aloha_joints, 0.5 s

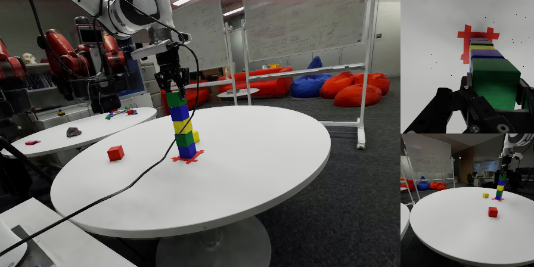R joints -1 7 -10 -118 1 125 -15, 560 -101 230, -1 0 -100, -6 100 0, 51. Camera 40 -568 319, 76 57 -32, 54 -82 -17
[-0.014, 0.116, -0.168, -2.062, 0.021, 2.181, -0.256, 0.58]

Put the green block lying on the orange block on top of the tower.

[-0.014, 0.116, -0.168, -2.070, 0.021, 2.188, -0.256, 1.00]
